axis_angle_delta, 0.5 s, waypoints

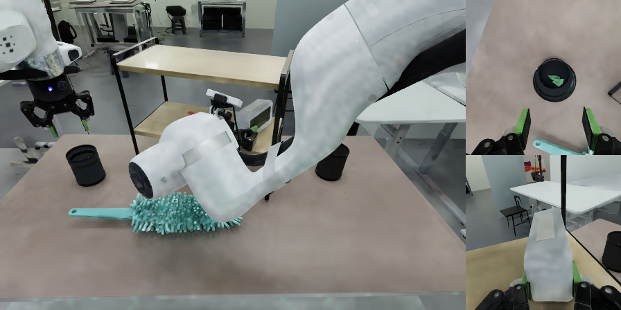R 509 -65 329, 80 -58 -18, -59 -81 0, 46. L 502 386 324, 19 10 -98, 49 -87 0, 65. Camera -74 -9 674, 80 -3 -60, -3 -100 2

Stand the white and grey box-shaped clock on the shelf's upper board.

right position: -15.1 10.7 4.5; rotation: -0.67 -0.45 0.58 0.7; gripper: 0.7
left position: 0.0 0.0 0.0; rotation: -0.08 -0.47 -0.88 0.1
